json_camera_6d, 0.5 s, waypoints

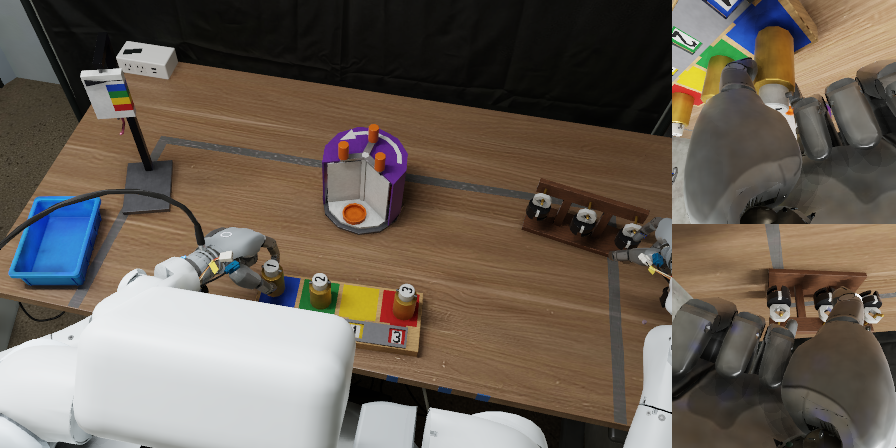R 516 45 1112, -29 18 94, -82 46 -34, 52, tips -26 -125 246, -22 -189 246, -3 -139 141, 17 -141 135, 35 -148 125. L -121 97 1175, 30 57 76, 2 -81 59, 38, tips -62 142 224, -62 192 226, -30 149 127, -9 151 124, 10 157 116. Camera 1093, 0 -58 -81
{"right": {"position": [0.516, 0.045, 1.112], "rotation": [0.497, 0.868, -0.009, -0.817, 0.465, -0.341], "gripper": 0.052, "thumb": [-0.026, -0.125, 0.246], "index": [-0.022, -0.189, 0.246], "middle": [-0.003, -0.139, 0.141], "ring": [0.017, -0.141, 0.135], "little": [0.035, -0.148, 0.125]}, "left": {"position": [-0.121, 0.097, 1.175], "rotation": [-0.953, 0.165, 0.254, 0.019, -0.805, 0.593], "gripper": 0.038, "thumb": [-0.062, 0.142, 0.224], "index": [-0.062, 0.192, 0.226], "middle": [-0.030, 0.149, 0.127], "ring": [-0.009, 0.151, 0.124], "little": [0.010, 0.157, 0.116]}}

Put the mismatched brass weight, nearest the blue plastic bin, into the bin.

{"right": {"position": [0.516, 0.046, 1.112], "rotation": [0.497, 0.868, -0.009, -0.817, 0.464, -0.341], "gripper": 0.054, "thumb": [-0.026, -0.126, 0.246], "index": [-0.022, -0.189, 0.246], "middle": [-0.003, -0.139, 0.141], "ring": [0.017, -0.141, 0.135], "little": [0.035, -0.148, 0.125]}, "left": {"position": [-0.310, 0.044, 1.181], "rotation": [-0.950, 0.190, 0.248, -0.009, -0.810, 0.586], "gripper": 0.000, "thumb": [-0.062, 0.142, 0.224], "index": [-0.062, 0.192, 0.226], "middle": [-0.030, 0.149, 0.127], "ring": [-0.009, 0.151, 0.124], "little": [0.010, 0.157, 0.116]}}
